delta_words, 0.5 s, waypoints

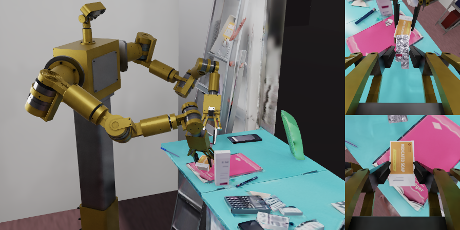R 141 827 1644, 20 85 49, 93 -1 -37, 51. L 171 774 1764, -11 81 -58, -98 0 18, 35. Camera 860, 0 34 94, 100 0 0

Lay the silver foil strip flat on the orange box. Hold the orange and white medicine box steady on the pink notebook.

R down 3 tipaway 0 close 5 L left 20 down 8 near 76 tipnear 1 cw 3 close 5
